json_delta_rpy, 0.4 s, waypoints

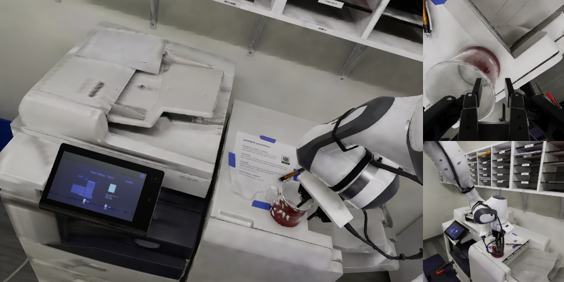R 428 -119 58, 10 9 -99, -74 -66 -13, 36. Camera -75 240 727, 71 -9 -70, 9 -97 21

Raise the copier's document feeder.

{"arm": {"position": {"x": -1.2, "y": 3.7, "z": 38.6}, "rotation": {"roll": 1.2, "pitch": 0.4, "yaw": -1.0}}}
